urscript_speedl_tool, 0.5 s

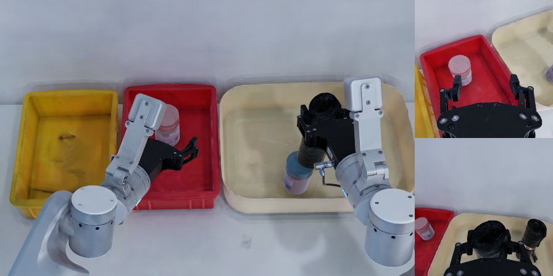R 177 788 548, -19 34 92, 98 0 20, 44. L -61 874 558, 37 44 82, 92 -2 -40, 69. Camera 1039, 0 84 54, 100 0 0

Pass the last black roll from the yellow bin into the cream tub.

speedl(in_tool([-0.062, 0.124, 0.007, -0.31, -0.01, 0.11]), a=5) # right
rq_move(254) # right
speedl(in_tool([-0.029, -0.045, 0.050, 0.17, -0.15, -0.10]), a=5) # left
rq_move(0) # left
